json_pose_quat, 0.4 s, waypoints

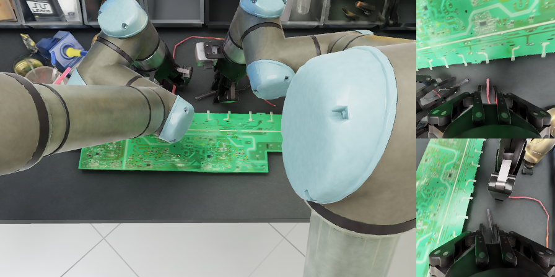R 541 -32 19, 3 25 -97, 99 14 7, 31. L 562 74 22, 20 -21 -96, 19 97 -17, 31. Camera 0 -6 847, 45 0 -89, 0 -100 0
{"right": {"position": [0.541, -0.032, 0.019], "rotation": [0.069, -0.648, -0.752, -0.104], "gripper": 0.031}, "left": {"position": [0.562, 0.074, 0.022], "rotation": [0.112, 0.088, 0.985, -0.096], "gripper": 0.031}}

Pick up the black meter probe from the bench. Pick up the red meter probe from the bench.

{"right": {"position": [0.541, -0.033, 0.044], "rotation": [0.068, -0.647, -0.752, -0.105], "gripper": 0.045}, "left": {"position": [0.560, 0.076, 0.045], "rotation": [0.112, 0.088, 0.985, -0.095], "gripper": 0.045}}
